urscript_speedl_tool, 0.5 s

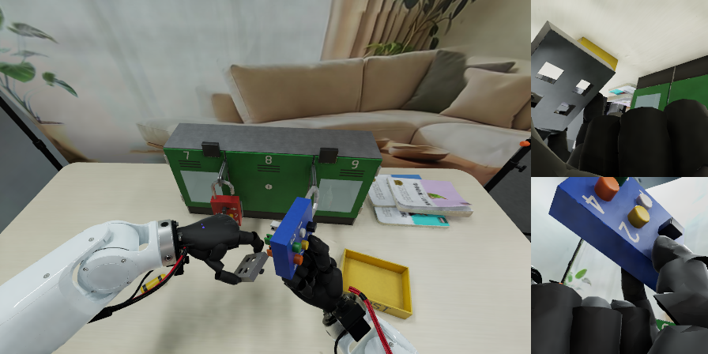R 55 337 205, -3 -91 41, 89 -21 -41, 21, tips -3 -137 189, -3 -165 188, -20 -127 109, -5 -129 101, 11 -124 92. L -48 459 215, 65 63 -42, 51 5 86, 54, tips -38 100 193, -36 166 190, -34 122 110, -15 126 105, -3 128 97. Camera 613, -1 70 71, 100 1 0

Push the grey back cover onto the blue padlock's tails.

speedl(in_tool([0.000, 0.000, 0.000, 0.00, 0.00, 0.00]), a=5) # right
rq_move(255) # right
set_thumb([0.000, 0.000, 0.000]) # right
set_index([0.000, 0.000, 0.000]) # right
set_middle([0.000, 0.000, 0.000]) # right
set_ring([0.000, 0.000, 0.000]) # right
set_little([0.000, 0.000, 0.000]) # right
speedl(in_tool([-0.081, -0.006, -0.040, -0.01, -0.70, -0.10]), a=5) # left
rq_move(226) # left
set_thumb([0.000, 0.000, 0.000]) # left
set_index([0.000, 0.000, 0.000]) # left
set_middle([0.000, 0.000, 0.000]) # left
set_ring([0.000, 0.000, 0.000]) # left
set_little([0.000, 0.000, 0.000]) # left
